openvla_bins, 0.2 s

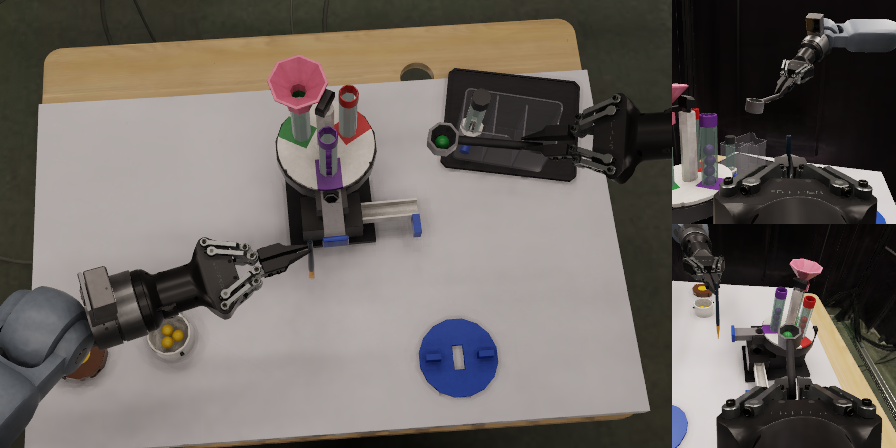R 218 -90 991, -78 0 63, 12 -98 15, 10. L -38 30 1003, 94 -29 20, 34 89 -31, 5. Camera 1147, 0 -32 -95

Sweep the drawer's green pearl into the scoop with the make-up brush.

125 119 108 134 129 130 0 117 115 137 128 128 128 0
